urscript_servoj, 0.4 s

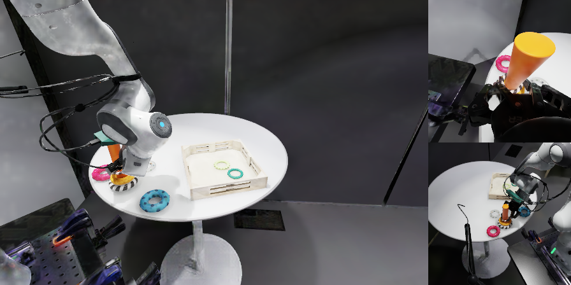R joints -10 17 19 -145 67 132 26, 368 212 79, -17 73 -66, 97 24 1, 60. Camera 183 -488 530, 60 64 -49, 72 -69 -1
servoj([-0.1795, 0.3033, 0.3401, -2.5330, 1.1665, 2.3054, 0.4548])
rq_move(82)

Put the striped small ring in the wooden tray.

servoj([-0.1847, 0.0466, 0.3269, -2.5931, 1.0842, 2.1599, 0.6363])
rq_move(197)
